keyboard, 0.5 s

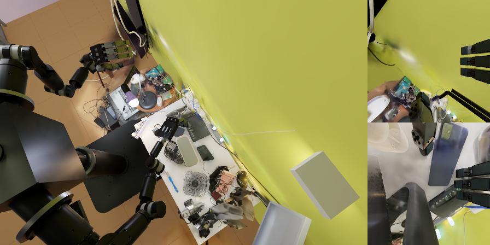R -83 1253 255, 30 90 -31, -86 12 -50, 94, tips -112 -49 140, -145 -154 134, -118 -173 136, -94 -194 128. L -386 982 670, 65 63 42, 54 -78 33, 114, tips -112 41 144, -161 174 130, -136 197 129, -109 216 121. Camera 1278, 0 97 26, 100 0 0

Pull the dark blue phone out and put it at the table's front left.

R> f2 w3 x1 thumb 4 0 0
